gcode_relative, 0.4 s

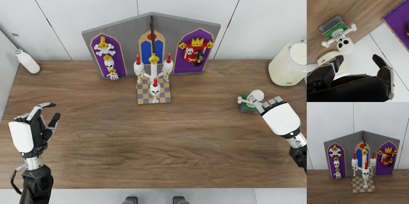R 453 -389 150, 84 -3 -54, 34 80 49, 63, tips -13 112 181, -9 197 174, -12 129 110, -34 125 105, -51 127 109. L 397 317 233, 75 -58 -31, 44 9 89, 26, tips 53 132 169, 48 180 163, 41 131 105, 62 128 97, 78 128 96. Camera 149 0 849, 41 0 -91, -1 -100 0

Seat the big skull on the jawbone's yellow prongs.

T1 G91 G1 X-12.0 Y15.7 Z23.5 A15.3 B1.3 C-2.1 S70.0
T2 G91 G1 X0.0 Y0.0 Z0.0 A0.0 B0.0 C0.0 S31.6
